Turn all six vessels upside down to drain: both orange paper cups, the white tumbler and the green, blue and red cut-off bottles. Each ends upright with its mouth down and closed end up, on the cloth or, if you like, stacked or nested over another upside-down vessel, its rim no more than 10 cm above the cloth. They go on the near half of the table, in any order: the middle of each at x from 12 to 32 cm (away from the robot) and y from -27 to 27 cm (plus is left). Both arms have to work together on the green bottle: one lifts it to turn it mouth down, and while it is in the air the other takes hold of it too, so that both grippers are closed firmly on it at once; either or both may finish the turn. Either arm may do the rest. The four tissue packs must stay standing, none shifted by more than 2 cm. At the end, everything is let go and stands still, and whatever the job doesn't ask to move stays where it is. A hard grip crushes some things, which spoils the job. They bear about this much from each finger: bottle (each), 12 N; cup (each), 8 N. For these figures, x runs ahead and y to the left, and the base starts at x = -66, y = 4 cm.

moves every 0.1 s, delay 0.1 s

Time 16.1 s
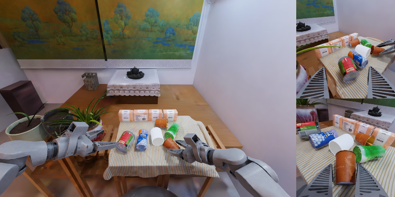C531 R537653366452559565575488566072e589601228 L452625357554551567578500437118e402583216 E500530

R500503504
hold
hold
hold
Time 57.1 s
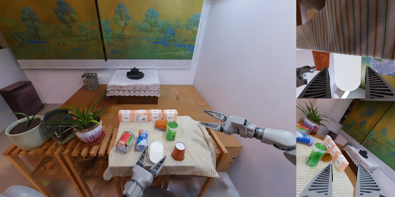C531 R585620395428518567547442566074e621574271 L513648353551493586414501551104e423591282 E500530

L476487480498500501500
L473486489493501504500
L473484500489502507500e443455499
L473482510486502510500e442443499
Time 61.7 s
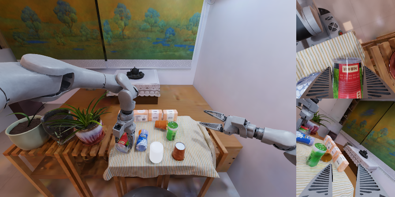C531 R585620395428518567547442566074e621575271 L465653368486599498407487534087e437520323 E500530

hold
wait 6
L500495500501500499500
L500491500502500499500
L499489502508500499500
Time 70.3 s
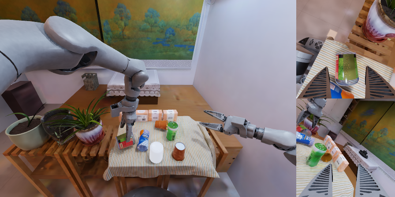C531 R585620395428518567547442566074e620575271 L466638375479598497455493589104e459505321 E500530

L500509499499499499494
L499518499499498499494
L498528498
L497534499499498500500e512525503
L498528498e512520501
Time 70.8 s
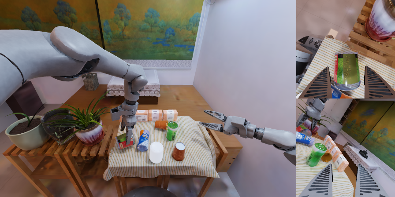C531 R585620395428518567547442566074e620575271 L465646375480598495453495588098e460509322 E500530

L502517500
L500508500
L500503500
hold
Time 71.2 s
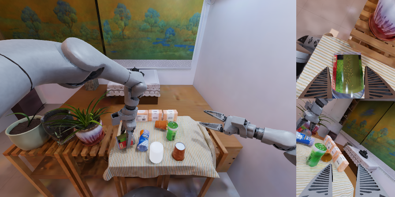C531 R585620395428518567547442566074e620575271 L465652374480598495453495588098e463514322 E500530

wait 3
L499500500500500500483
L499500500500500500483
L500500500500500500494
hold
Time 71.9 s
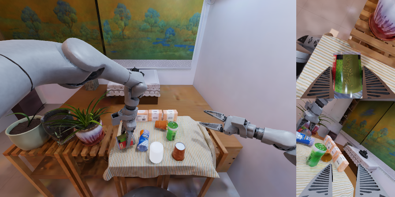C531 R585620395428518567547442566074e620575271 L465652374480598495453495588085e463514322 E500530

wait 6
L500493500501500500500
L500485500502500500500
L500481500506498500500
L499481501509496500500
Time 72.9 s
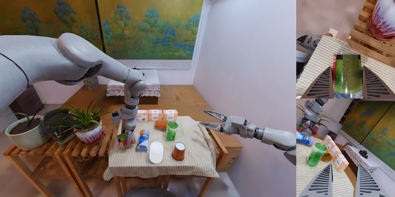C531 R585620395428518567547442566074e620575271 L466649375481598498453492588085e461511322 E500530

L495486499508497501500e484478497
L495491499506498500500e492483496
L500493503503499499500
L500496502
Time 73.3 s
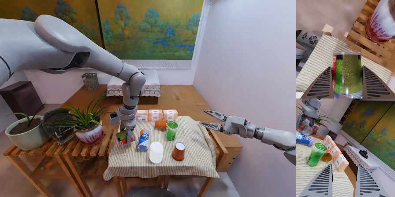C531 R585620395428518567547442566074e620575271 L465645375480598507450484585085e455504321 E500530

hold
hold
hold
L500498500502500500500
L500497500504499500500
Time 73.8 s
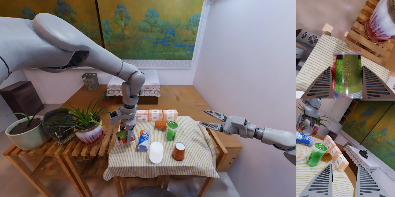C531 R585620395428518567547442566074e620575271 L465644375480598508449483585085e454503321 E500530

L501494500508498499500
L501492502511497498500
L500490502515495496500
L500488503519494495500
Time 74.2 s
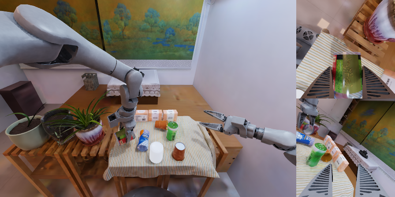C531 R585620395428518567547442566074e621575271 L465642375481596519446473580085e446499320 E500530

L500488503523493492500
L500489502525492490500
L499490498525490486500
L499491499526490484500
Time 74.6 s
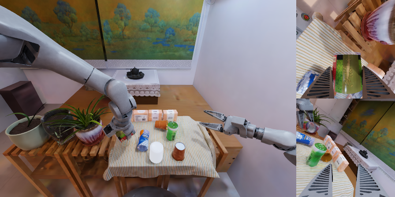C531 R585620395428518567547442566074e621575271 L465637378488586550435455561085e428499316 E500530

L498496495524490482500
L498499493522491481500
L495502492520491481500e473552492
L493505491518491480500e479556491
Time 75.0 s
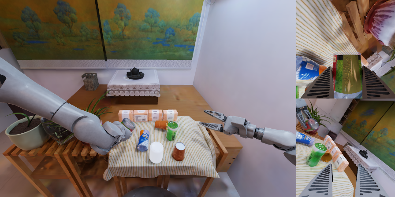C531 R585620395428518567547442566074e621575271 L465634380499562578419454536084e411515312 E500530

L493506490516491478500
L488510488515491476500
L485516484513491474500e479571469
L484521480511492473500e484572463
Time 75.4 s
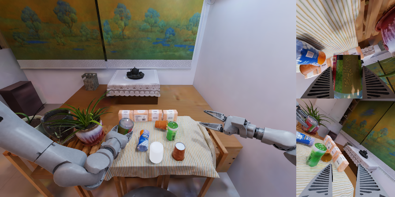C531 R585620395428518567547442566074e621575271 L466632379509536593405476518084e405539306 E500530

L479536469505494481500
L482543464501496487500
L489536478500497493500e500537477
L493533489498497498500e499528479
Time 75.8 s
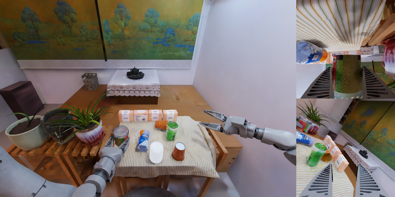C531 R585620395428518567547442566074e621575271 L462642371512523597401500512084e402561296 E500530

L493526490497498501500
L494517493
L496507499
L496503500e496503493
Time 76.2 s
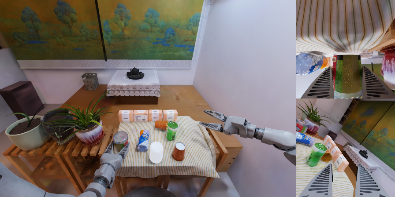C531 R585620395428518567547442566074e621575271 L461649368511524596401500512084e403567291 E500530

L496501500e495502493
L494505496
L496502498
L497500500
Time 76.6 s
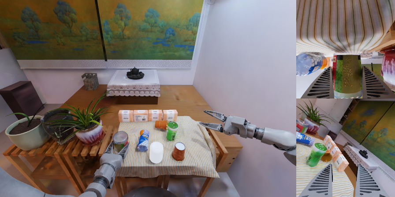C531 R585620395428518567547442566074e621575271 L461650368511524596401501511084e402568290 E500530

L497500500
L497500501
L498500501
hold
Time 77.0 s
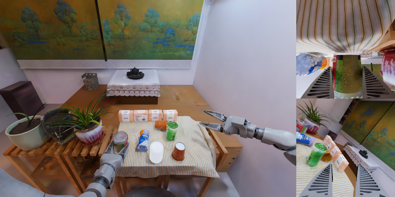C531 R585620395428518567547442566074e621575271 L461650368510525596401501511084e402568289 E500530

hold
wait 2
L500500500500500500514
L500500500500500500514
L500500500500500500509
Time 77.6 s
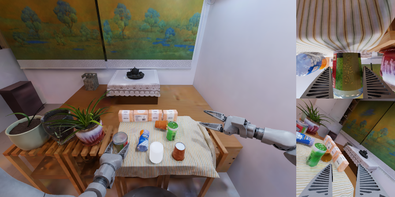C531 R585620395428518567547442566074e621575271 L461650368510525596401501510091e402568289 E500530

hold
hold
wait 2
L499496494
L498491489
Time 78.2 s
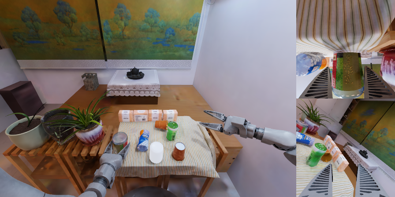C531 R585620395428518567547442566074e621575271 L460649368510525596401501510096e401567289 E500530

L499479480
L498468474e472486471
L500460479501501499500e470484468
L501466478500501500500
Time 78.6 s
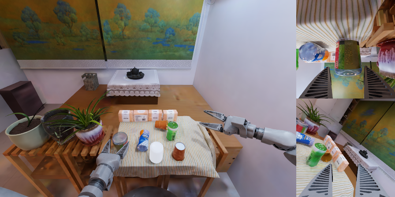C531 R585620395428518567547442566074e621575271 L461639361510524597401501510096e395563283 E500530

L512462498505504498500
L519461513509507495500
L528468524508510494500e498495500
L533476531505510494500e501497505
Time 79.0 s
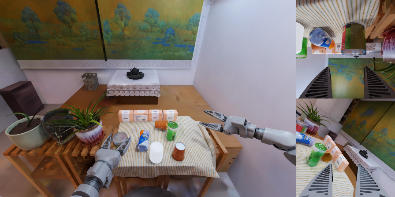C531 R585620395428518567547442566074e621575271 L467624362518516597402504518096e390558279 E500530

L534496525495507495500
L537503523488506496500
L536504519484505499500
L530506514481503501500
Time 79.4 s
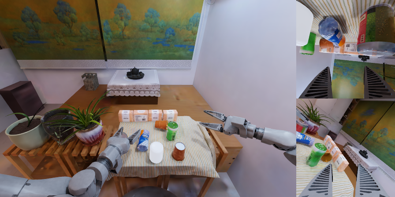C531 R585620395428518567547442566074e621575271 L479625372527526593404513525096e390554283 E500530

L526506508480502502500
L523505506481501503500
L518506504481501504500
L515506503482500504500
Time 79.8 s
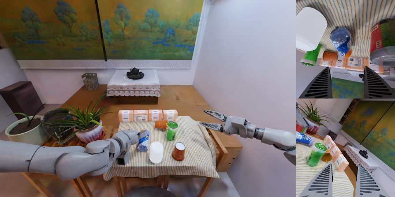C531 R585620395428518567547442566074e621575271 L487632374526555579404518519096e392544291 E500530

L512504504483499504500
L510506504483499505500
L507506505486499505500
L505505506489499504500
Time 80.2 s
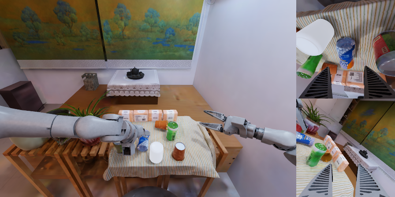C531 R585620395428518567547442566074e621575271 L491636374521576561402518512096e398535301 E500530

L503505505493499503500
L502504505497499502500
L502503503
L501500503
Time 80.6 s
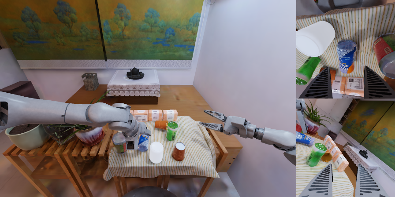C531 R585620395428518567547442566074e621575271 L492639375518583553402516509096e402532306 E500530

hold
hold
hold
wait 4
L501506501500500500486
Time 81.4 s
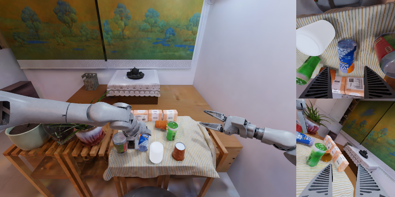C531 R585620395428518567547442566074e621575271 L492639376518583554402515509096e403533307 E500530

L502511501500500500486
L504522503500500500493
L507531505
L507530504
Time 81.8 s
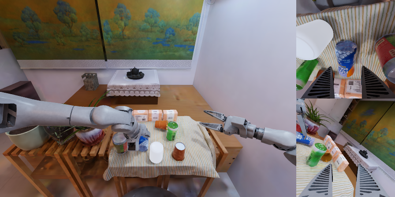C531 R585620395428518567547442566074e621575271 L492645377517583553401515508082e405535308 E500530

L507526502
L505517502
L504511501
L503505501
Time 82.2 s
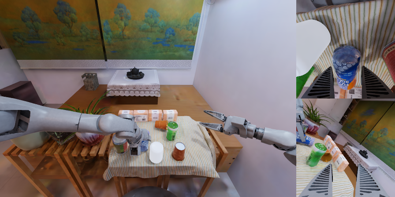C531 R585620395428518567547442566074e621575271 L494654378517583553401515508082e409540310 E500530

L502502500
hold
hold
hold
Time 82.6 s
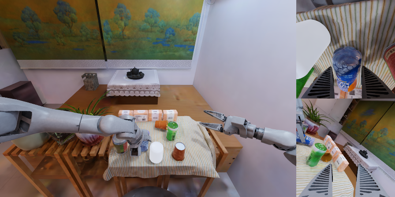C531 R585620395428518567547442566074e621575271 L494655378517583553401515508082e409541310 E500530

hold
hold
L500499500500500500484
L500499500500500500484
L500500500500500500493
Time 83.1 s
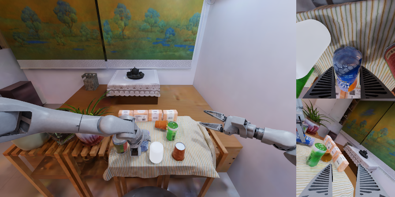C531 R585620395428518567547442566074e621575271 L495655378517583553401515508071e409541310 E500530

hold
hold
hold
L500500500500500500507
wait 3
L500495500
L499491499
L499484501
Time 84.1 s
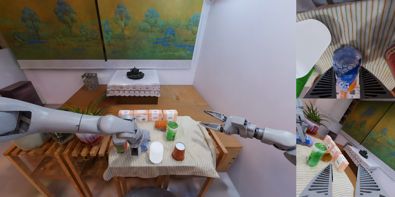C531 R585620395428518567547442566074e621575271 L495654378517583554402515508069e409541310 E500530

L499480504
L500483506500499499500
L501488505500498498500
L501494502
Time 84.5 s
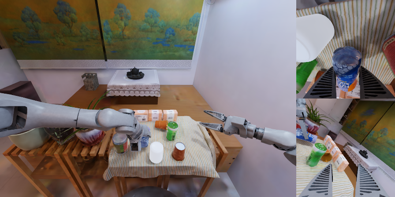C531 R585620395428518567547442566074e621575271 L495647380518582554402517507069e408537310 E500530

L500497501
hold
hold
hold
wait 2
